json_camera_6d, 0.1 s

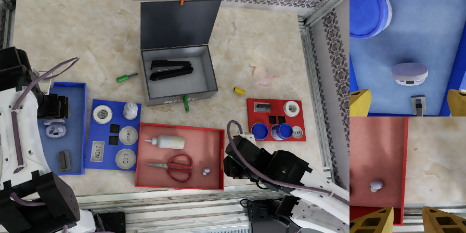R 184 153 788, -20 14 97, 98 3 20, 27. L -359 -10 714, -19 21 96, 98 -5 21, 72. Camera 860, 19 -21 -96
{"right": {"position": [0.184, 0.153, 0.788], "rotation": [0.001, -0.990, 0.140, 0.979, 0.030, 0.201], "gripper": 0.027}, "left": {"position": [-0.359, -0.010, 0.714], "rotation": [-0.089, -0.976, 0.197, 0.977, -0.047, 0.208], "gripper": 0.072}}

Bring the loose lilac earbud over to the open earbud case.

{"right": {"position": [0.176, 0.156, 0.796], "rotation": [0.039, -0.990, 0.136, 0.981, 0.064, 0.184], "gripper": 0.026}, "left": {"position": [-0.358, -0.010, 0.714], "rotation": [-0.088, -0.976, 0.198, 0.977, -0.046, 0.208], "gripper": 0.072}}
